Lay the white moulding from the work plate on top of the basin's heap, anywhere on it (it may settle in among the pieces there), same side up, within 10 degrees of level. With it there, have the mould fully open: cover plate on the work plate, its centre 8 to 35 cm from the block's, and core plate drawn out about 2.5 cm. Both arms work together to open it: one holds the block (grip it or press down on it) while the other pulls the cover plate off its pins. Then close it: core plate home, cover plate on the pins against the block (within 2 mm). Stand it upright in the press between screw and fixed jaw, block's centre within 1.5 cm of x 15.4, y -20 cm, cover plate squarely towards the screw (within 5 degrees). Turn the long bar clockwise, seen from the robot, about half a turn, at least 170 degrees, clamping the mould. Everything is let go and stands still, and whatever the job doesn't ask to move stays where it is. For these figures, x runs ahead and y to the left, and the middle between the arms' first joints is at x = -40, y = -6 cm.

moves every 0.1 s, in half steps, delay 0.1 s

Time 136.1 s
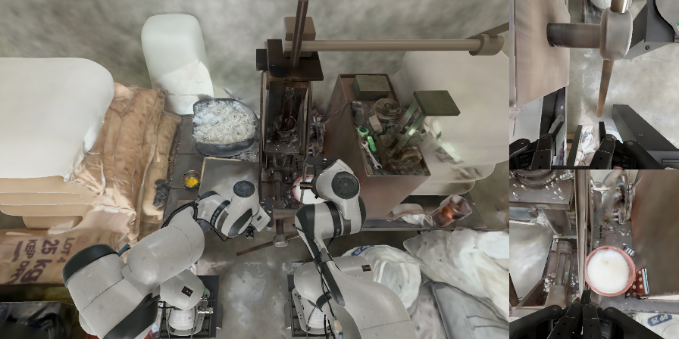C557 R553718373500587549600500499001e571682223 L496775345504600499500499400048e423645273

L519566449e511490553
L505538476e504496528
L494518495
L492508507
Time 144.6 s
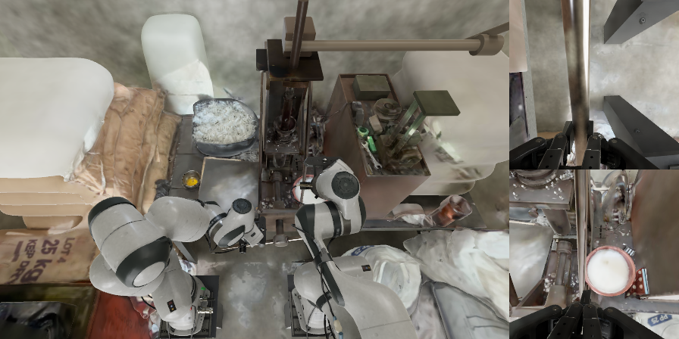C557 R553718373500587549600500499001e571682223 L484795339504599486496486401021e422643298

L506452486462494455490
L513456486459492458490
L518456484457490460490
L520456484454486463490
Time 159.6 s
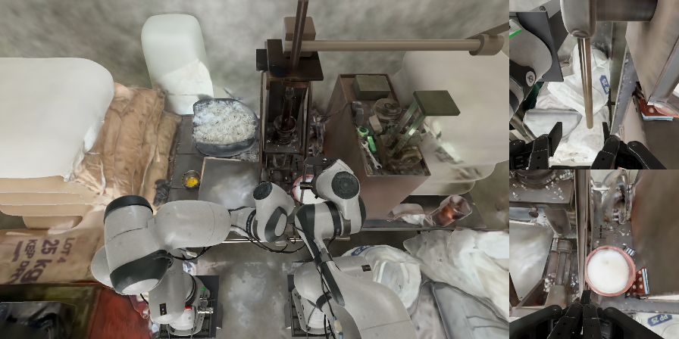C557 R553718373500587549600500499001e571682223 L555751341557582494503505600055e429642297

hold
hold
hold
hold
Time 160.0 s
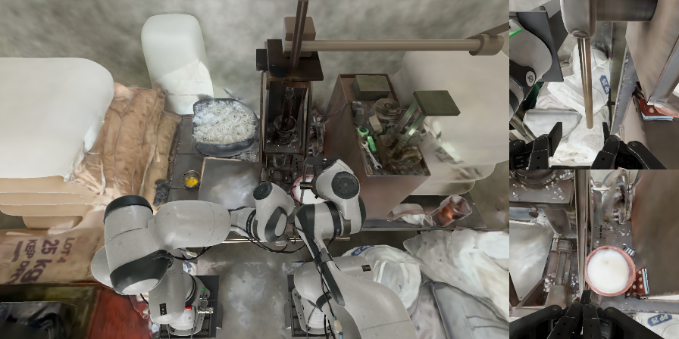C557 R553718373500587549600500499001e571682223 L555751341557582494503505600055e429642297

done
